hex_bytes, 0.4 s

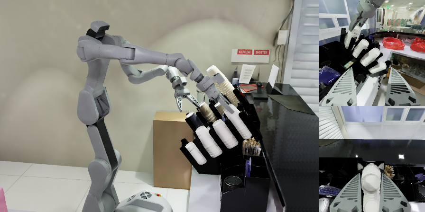R 400 616 1643, 73 68 -9, -13 0 -99, 67. L 195 698 1861, 32 50 -81, -93 1 -37, 119. Base. Camera 1018, 0 34 94, 100 0 0

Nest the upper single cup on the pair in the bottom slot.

8147F36997FA7697F1717800800800800800800000800800800
